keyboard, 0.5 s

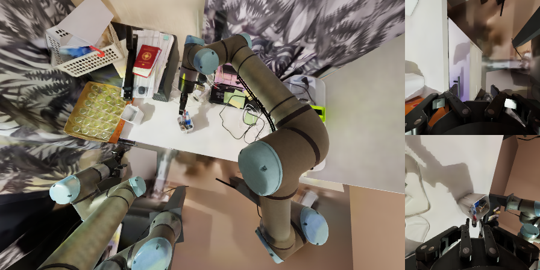R -73 614 253, -23 74 -63, 4 -64 -76, 28. L -385 723 11, 8 93 36, -19 37 -91, 88. Camera 720, 7 98 20, 100 -7 0

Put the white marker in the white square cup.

R> f1 x28 L> x1
